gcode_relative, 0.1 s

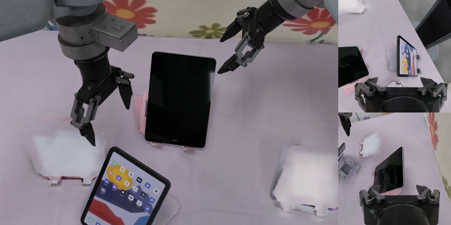R 622 -76 184, -13 55 -83, 98 -4 -18, 86. L 432 118 219, -35 -15 -93, -85 46 24, 101. Camera 95 -13 1017, 42 3 -90, 8 -100 0

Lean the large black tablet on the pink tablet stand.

T1 G91 G1 X2.4 Y-4.7 Z8.9 A0.0 B-0.3 C-0.1 S101.7
T2 G91 G1 X1.0 Y-1.0 Z1.9 A0.0 B-0.2 C0.0 S101.6
